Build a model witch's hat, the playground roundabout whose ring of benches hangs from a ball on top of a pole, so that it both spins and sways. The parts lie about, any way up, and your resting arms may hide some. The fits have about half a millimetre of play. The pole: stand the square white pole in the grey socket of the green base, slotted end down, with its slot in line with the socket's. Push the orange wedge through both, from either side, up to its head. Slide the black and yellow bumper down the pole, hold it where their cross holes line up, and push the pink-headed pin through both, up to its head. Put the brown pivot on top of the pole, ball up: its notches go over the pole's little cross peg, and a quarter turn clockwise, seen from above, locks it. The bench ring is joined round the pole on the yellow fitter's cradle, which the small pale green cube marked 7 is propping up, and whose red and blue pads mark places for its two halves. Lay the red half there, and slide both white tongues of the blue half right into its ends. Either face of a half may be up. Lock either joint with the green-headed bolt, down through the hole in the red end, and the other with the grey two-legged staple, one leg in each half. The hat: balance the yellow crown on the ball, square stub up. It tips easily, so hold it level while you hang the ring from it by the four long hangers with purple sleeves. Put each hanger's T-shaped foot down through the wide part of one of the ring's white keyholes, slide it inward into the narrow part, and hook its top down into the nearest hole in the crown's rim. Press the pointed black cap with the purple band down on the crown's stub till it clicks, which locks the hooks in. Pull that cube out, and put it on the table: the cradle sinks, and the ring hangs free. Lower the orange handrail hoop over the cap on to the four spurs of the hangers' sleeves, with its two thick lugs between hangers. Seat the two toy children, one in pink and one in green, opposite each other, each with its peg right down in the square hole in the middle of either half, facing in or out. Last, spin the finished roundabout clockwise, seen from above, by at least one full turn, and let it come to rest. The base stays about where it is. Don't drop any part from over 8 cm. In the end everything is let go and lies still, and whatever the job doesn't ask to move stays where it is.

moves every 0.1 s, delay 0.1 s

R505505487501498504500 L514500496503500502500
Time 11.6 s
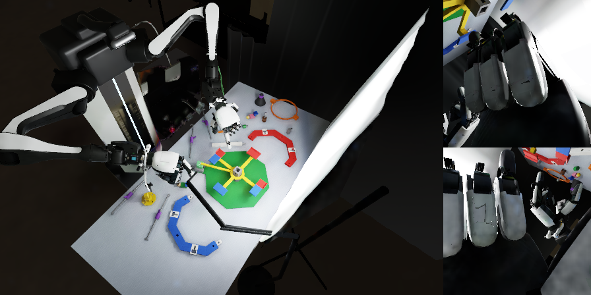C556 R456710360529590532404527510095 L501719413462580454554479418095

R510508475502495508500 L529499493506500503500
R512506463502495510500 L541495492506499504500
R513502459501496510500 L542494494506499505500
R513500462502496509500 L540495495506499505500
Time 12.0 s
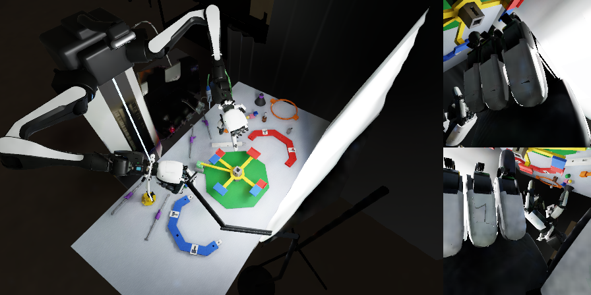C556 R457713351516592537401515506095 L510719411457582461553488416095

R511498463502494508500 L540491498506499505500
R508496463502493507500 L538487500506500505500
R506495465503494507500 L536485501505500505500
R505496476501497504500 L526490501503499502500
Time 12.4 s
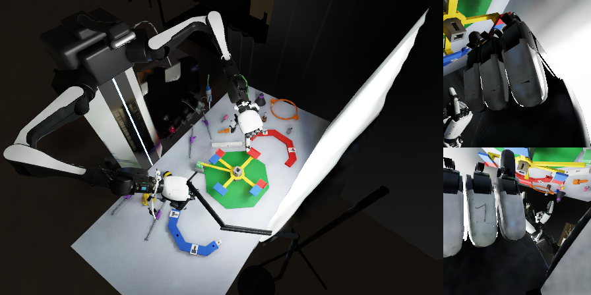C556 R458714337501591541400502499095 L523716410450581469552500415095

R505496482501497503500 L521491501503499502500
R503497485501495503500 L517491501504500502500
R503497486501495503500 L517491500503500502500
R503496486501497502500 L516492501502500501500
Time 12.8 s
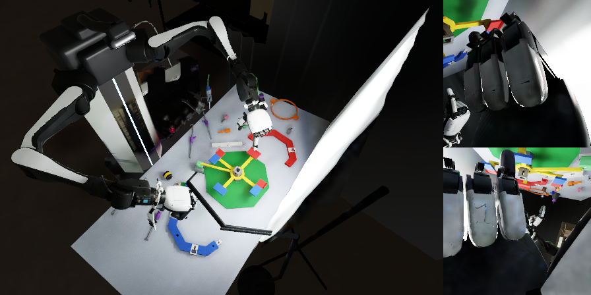C556 R458713329494590543400496494095 L530713410448581474552506415095

R503497489501497501500 L513494501502500502500
R503497492501497501500 L510495501
R502498493 L509495501501499501500
R502498493500498501500 L509495501502499501500
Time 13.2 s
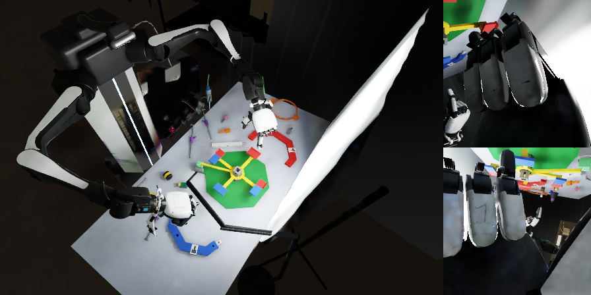C556 R458713324490589544401494492095 L534711410446581476551509414095

R502498493 L510495501
R503497494500498501500 L509496501501499501500
R502498497 L506497501
R503498500 L504499501
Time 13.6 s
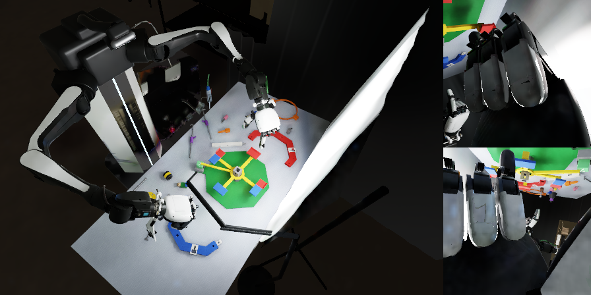C556 R458713322488588545401492490095 L537709410445581478551511415095

R502499501 L502499501
R502498501 L502499502
R501499501 L502499502
R502499501 L503499502
R501499500 L502500502
L501500502
hold
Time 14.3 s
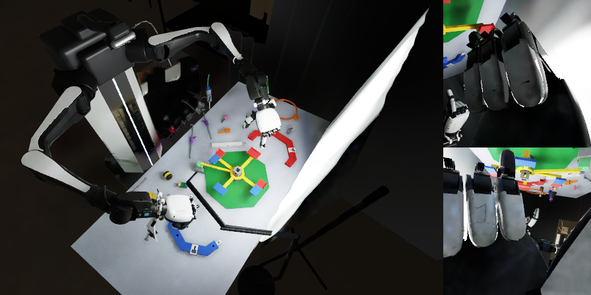C556 R459712322488588545401492490095 L537709409445581478551512415095

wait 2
L502509505502499495489
L504518511504497490489
L505527519506498487486
L506529523505499485491
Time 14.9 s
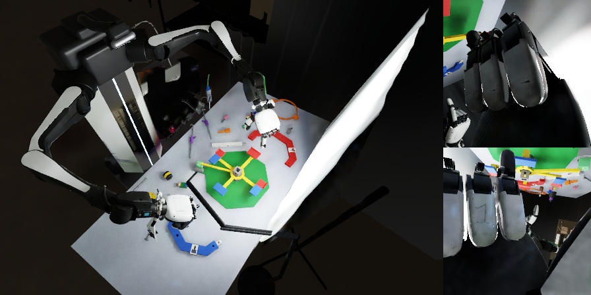C556 R459712322488588545401492489095 L538713411452585479554509416086

L506523520504500488495
L500521523503505489491
L495522526502508490492
L493521527502508492494
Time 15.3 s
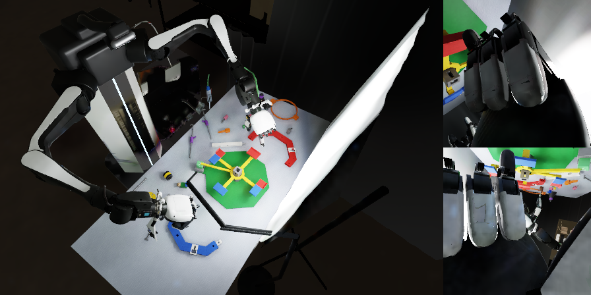C556 R459712322488589545401492489095 L540723419467593483553503415077

L487518526502513495493
L483516525502518494494
L489510518502513495495
L486508513501511499493
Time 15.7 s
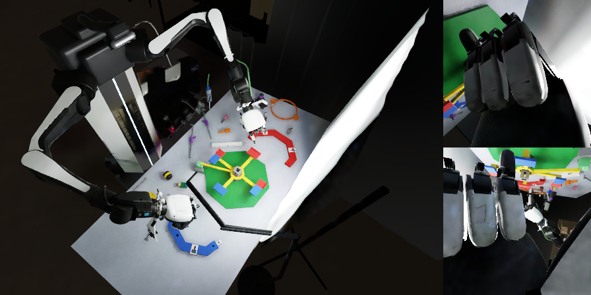C556 R459712322488589545401492489095 L535731428472596490539502408070

L484508511500513500494
L485510513501512500500
L488508511501509500500
L489506508501508501500
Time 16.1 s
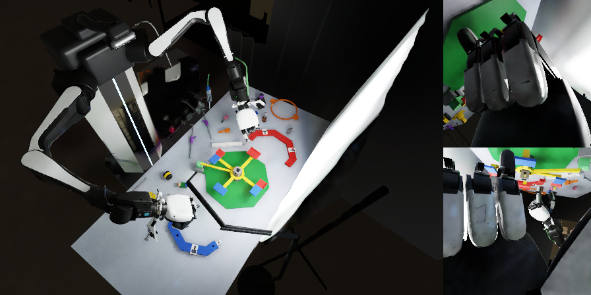C556 R459712322488589545401492489095 L529734432471596494525502403065

L491505506501506501500
L494505505501505500500
L494505504500505500500
L494504504500505501500
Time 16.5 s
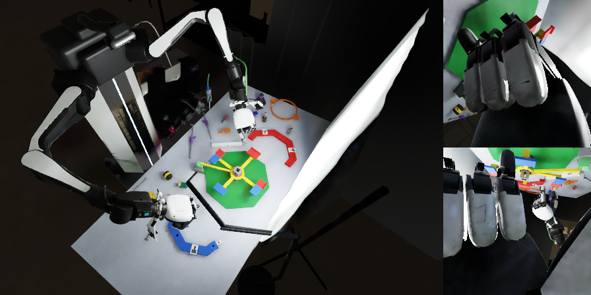C556 R459712322488589545401492489095 L526736435470595497517502401065

L494504504500504501500
L495504504501504500500
L497502503
L499501501
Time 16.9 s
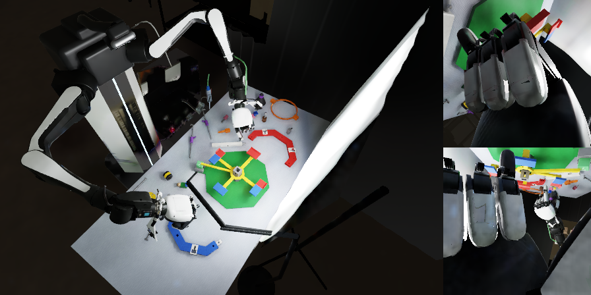C556 R459712322488589545401492489095 L525736436470595499511503401065

hold
hold
L492504492499501504484
L483508483498502508484
L477510476497504510480
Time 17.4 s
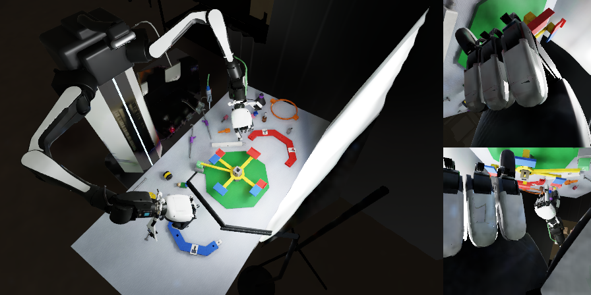C556 R459712322488589545401492489095 L523737435466594500510504401056

L476511475496505510487
L483508482497504506493
L486509486498502505491
L487509488499502505492
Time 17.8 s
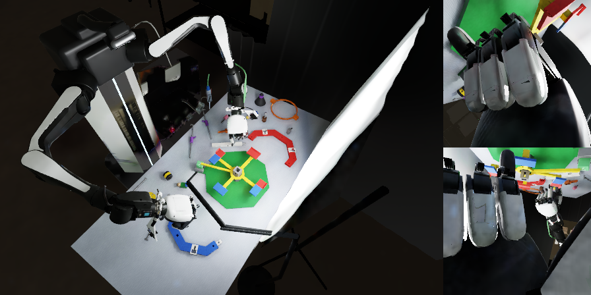C556 R459712322488589545401492489095 L515741428456590498505501400040

L489509489499502505494
L492506491499502503500
L497507495
L499508498
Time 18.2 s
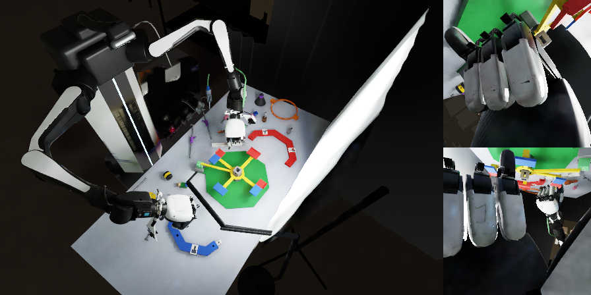C556 R459712322488589545401492489095 L511744425451587498503500400034

L500509500
L499510501
L499509501
L499509500
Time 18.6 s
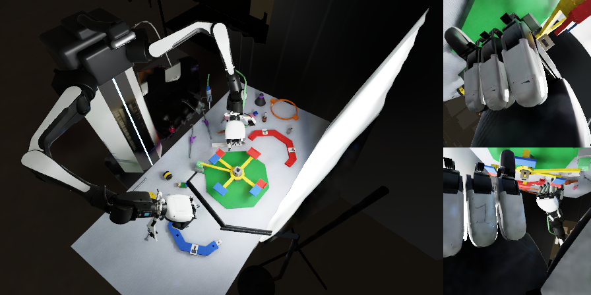C556 R459712322488589545401492489095 L511746424451587498503500400034

L499507500
L499504500
hold
L500500500500500501468
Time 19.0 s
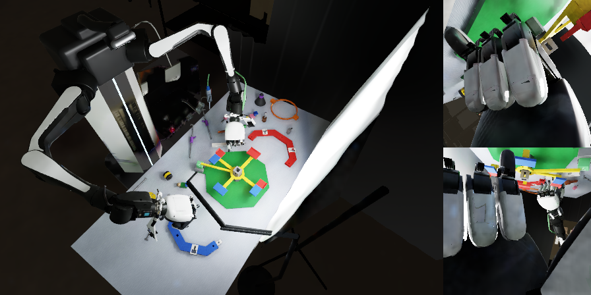C556 R459712322488589545401492489095 L511748424451587498503500400034

L500500500500499500468
L501501500500500500482
L500501501500500500489
L499500501500500500489
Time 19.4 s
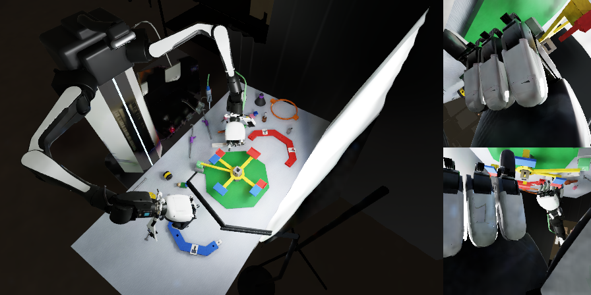C556 R459712322488589545401492489095 L511748424451587498503499400015

L499500500500500500489
hold
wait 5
R512497509496498501500
R524495517492496503500
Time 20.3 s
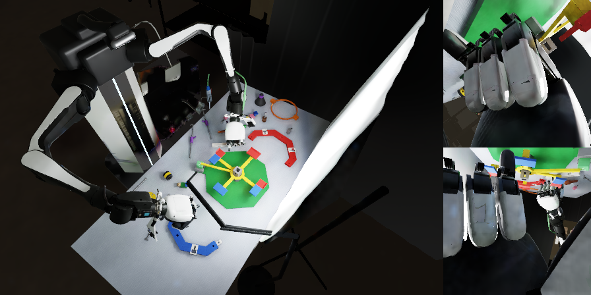C556 R459712321487589544401491490095 L511748424451587497504499400015

R526493520494495501500
R532491523494495500500
R534491521491497501500
R537490521489497501500
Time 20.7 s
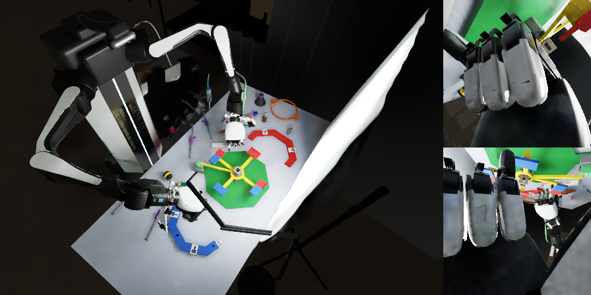C556 R467711326482592534402485488095 L511748424451587497504499400015

R541490522490496500500
R543492523490496500500
R543494522489497500500
R541493522488496500500
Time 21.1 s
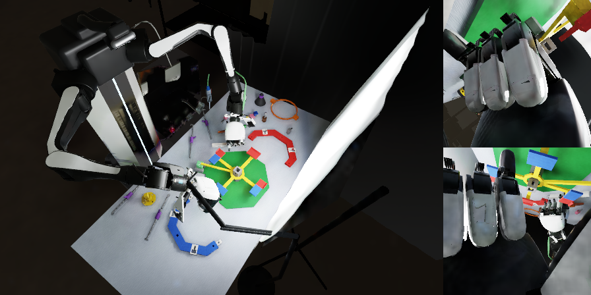C556 R480708331479596519402481489095 L511748424451587497504499400015

R540492525488494502500
R538491526489494502500
R539490526490496503500
R539489525491498504500
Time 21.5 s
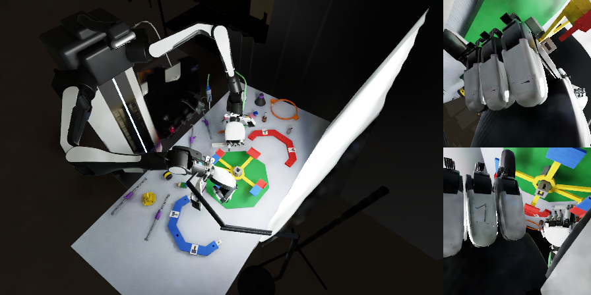C556 R493705336476597502403477489095 L511748424451587497504499400015

R539489525491499505500
R539489528492500505500
R539489530493500505500
R538489530493500505500
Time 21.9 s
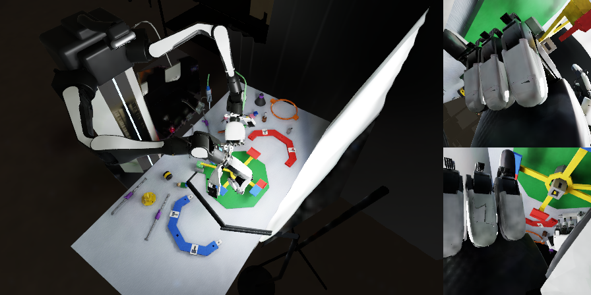C556 R506702342470595491405469493095 L511748424451587497504499400015

R526493523496500503500
R513497517
R504500508 L500486500
R500500500 L501471499500501498490
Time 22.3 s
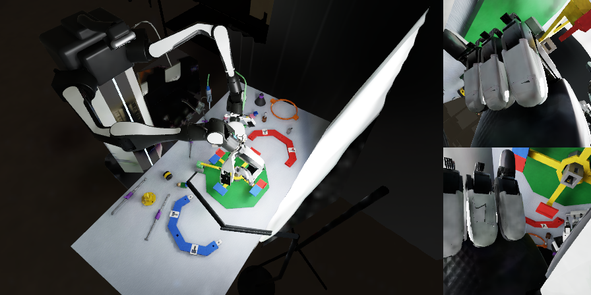C556 R515699349467593487406466494095 L511748424450587498503500400015

R499500498 L502461495498503492490
L507457491496505487490
L505467493497504490490
L504468493496504489490
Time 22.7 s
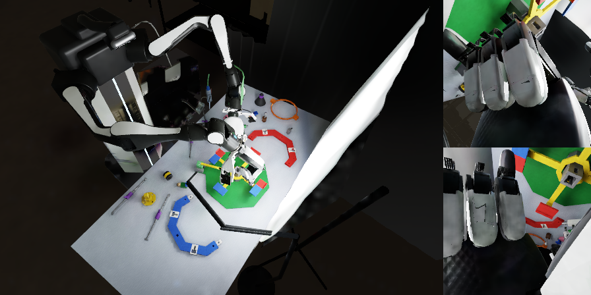C556 R514700349466593487406465495095 L512736422460592500498498400015

L506465492495505486490
L503473494496503491490
L503474493495503489490
L505471492495505485490
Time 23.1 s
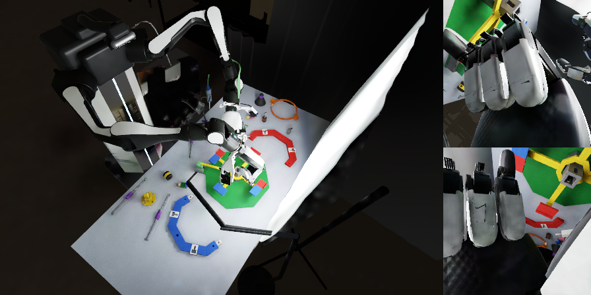C556 R514700349466593487406465495095 L514726420476597497491494401015

L502468488493506484490
L503469487493506484490
L501474487493506485490
L501475485493507484490
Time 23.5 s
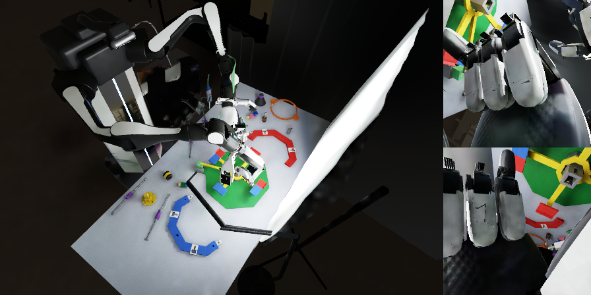C556 R514700349466593487406465495095 L516715415499599490480490402015

L497480483493508486490
L496482480493509485490
L495483480493508486490
L496482481493507486490
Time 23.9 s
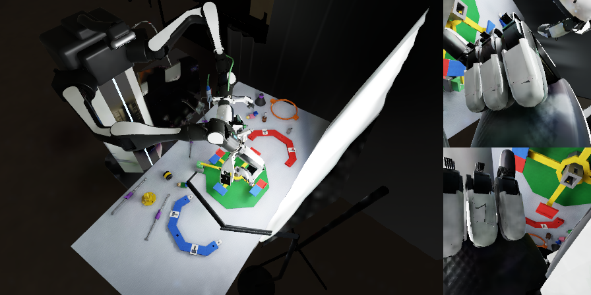C556 R514700349466593487406465495095 L518707409523595480468488406015

L494481479493507486490
L493480478494507486490
L493484475494509486490
L496488473494510485490
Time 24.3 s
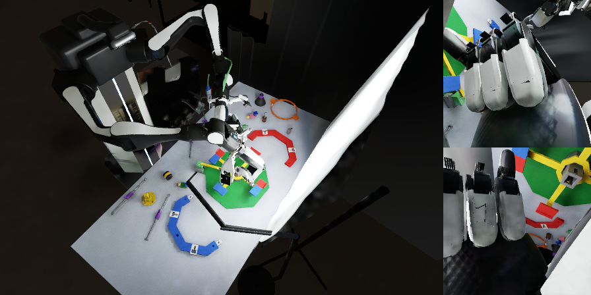C556 R514700349466593487406465495095 L518699402541586470456489411015

L496495471494510486490
L498499470494509486490
L497504470494510487490
L496506469494510487490
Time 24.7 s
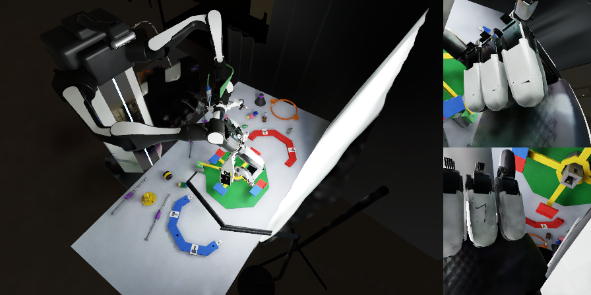C556 R514700349466593487406465495095 L518696392556571457443494418015

L496506480496506493490
L496507482496505494490
L496505482495505492490
L498506483496505493490
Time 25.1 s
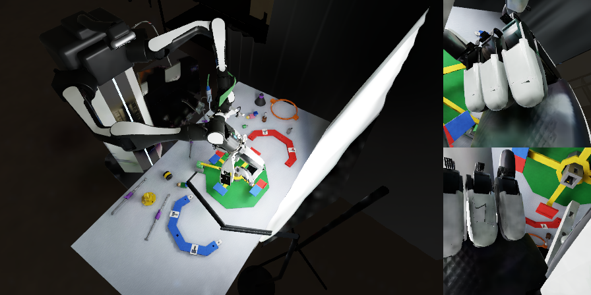C556 R514700349466593487406465495095 L517697384561559447436499423015

L496505488497504497490
L496505492497502498490
L497507495498501499490
L498509496499502499490
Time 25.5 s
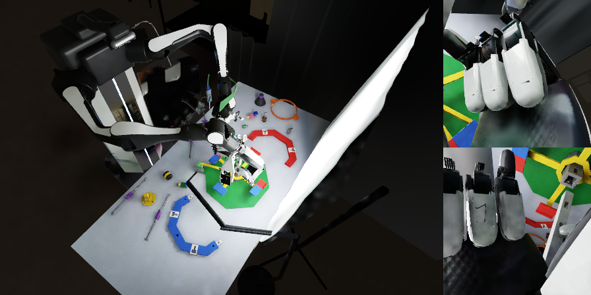C556 R514700349466593487406465495095 L517699380563553443433501426014

L498508496
L499507496498501499490
L498507495498501499490
L498505496
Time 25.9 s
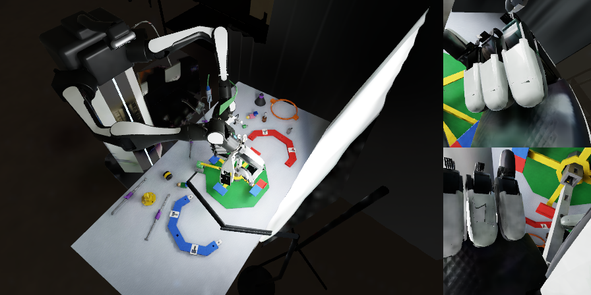C556 R514700349466593487406465495095 L517703379564550442432502427014

L498502498
hold
hold
hold
hold
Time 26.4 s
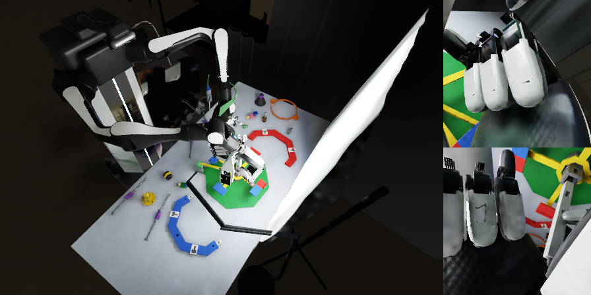C556 R514700349466593487406465495095 L516704378564550442432502427014

hold
hold
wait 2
L499503500
L499505501
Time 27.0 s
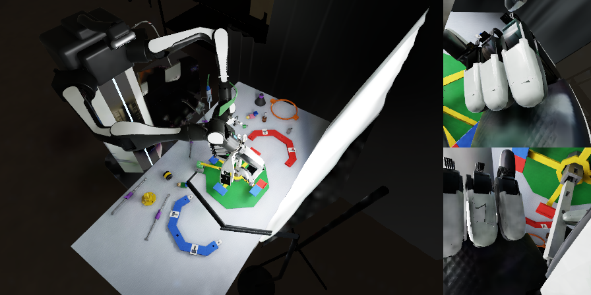C556 R514700349466593487406465495095 L516704378564550441432501427014

L499506501500499500490
L499506501
L498504500
L498503500
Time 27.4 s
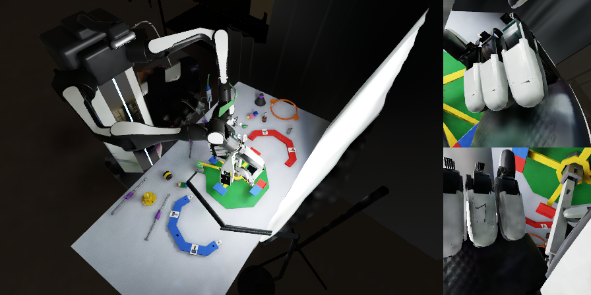C556 R514700349466593487406465495095 L516706379564550442432501426014

hold
hold
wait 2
L500501500499499500490
L500502500
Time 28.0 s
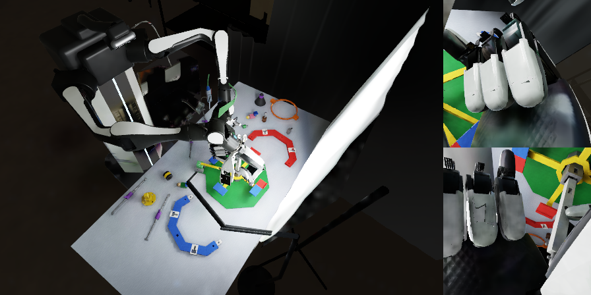C556 R514700349466593487406465495095 L516706379564550442433501426014

L499504500
L500504500
L500504500
L500504500
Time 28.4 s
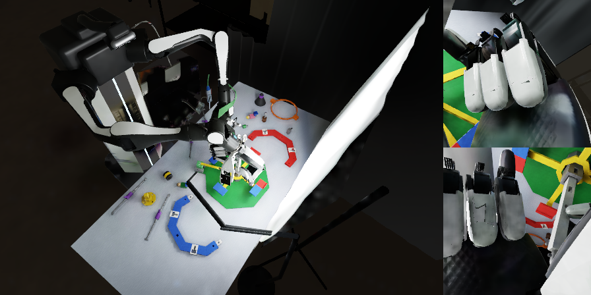C556 R514700349466593487406465495095 L516707379564549442433500426014

L500506500
L500508500
L500508500
L500508500
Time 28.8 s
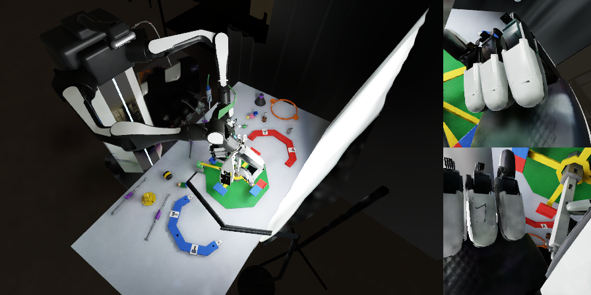C556 R514700349466593487406465495095 L516709379565549442433500426014

L500508500
L500507500
L500507500
L500508501
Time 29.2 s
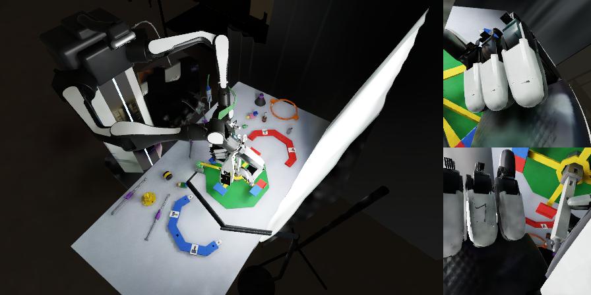C556 R514700349466593487406465495095 L516711379564549442433500426014

L500507500
L500508500
L500509500
L500508500
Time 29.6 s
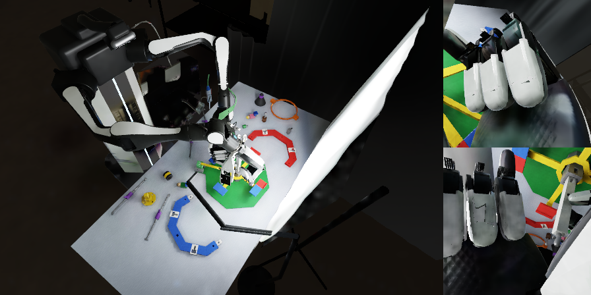C556 R514700349466593487406465495095 L516714379564549442433500426014

L500508500
L500508500
L500507500
L500506501
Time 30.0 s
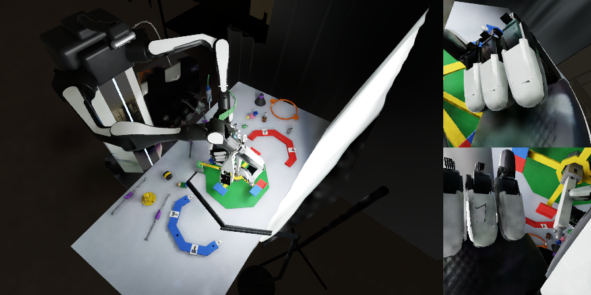C556 R514700349466593487406465495095 L516717378564549442433500426014

L500505501
L500506500
L500507500
L500507500
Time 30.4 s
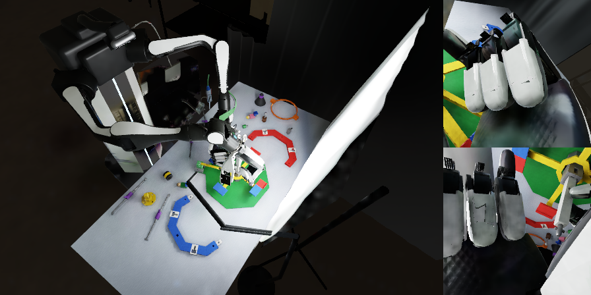C556 R514700349466593487406465495095 L516718378564549441433500426014

L500506501
L500507500
L500509500
L500500500500500500490
